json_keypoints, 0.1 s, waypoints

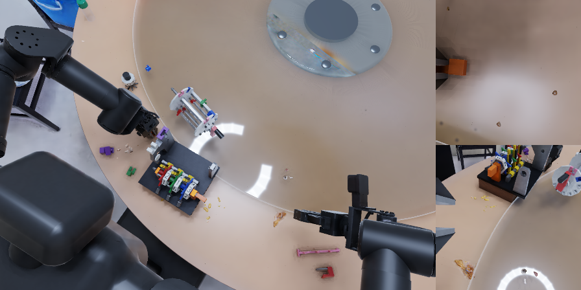R 320 -403 237, -10 63 -77, 42 -67 -61, 28. L 339 193 14, 0 0 -100, 99 -16 0, 9. Camera 162 -221 1010, 26 16 -95, 52 -85 0
{"right": {"points": [332.5, -478.1, 329.8, 310.2, -386.5, 251.9, 330.3, -418.6, 222.9]}, "left": {"points": [339.2, 193.0, 134.2, 353.7, 190.6, 14.2, 325.1, 195.3, 14.1]}}

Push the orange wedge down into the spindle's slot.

{"right": {"points": [333.0, -478.5, 329.6, 310.5, -387.0, 251.5, 330.8, -419.0, 222.7]}, "left": {"points": [338.6, 193.2, 154.1, 348.5, 191.6, 34.1, 328.8, 194.8, 34.1]}}
